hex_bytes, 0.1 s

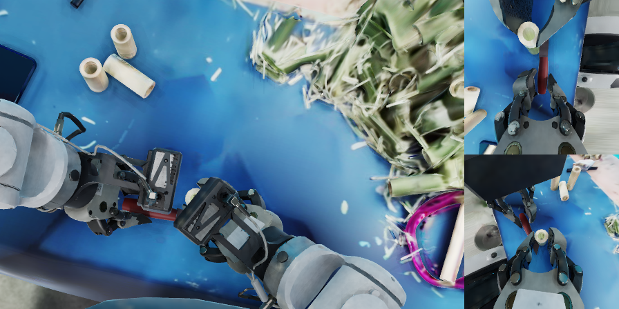R -42 931 139, -69 47 55, 62 -1 78, 26. L -112 963 135, 54 84 -9, -16 -1 -99, 20. Camera 995, 0 98 21, 100 0 0

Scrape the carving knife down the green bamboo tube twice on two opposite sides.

7FE7FA7FD800800800FFF7F27FF81B800800800FFF
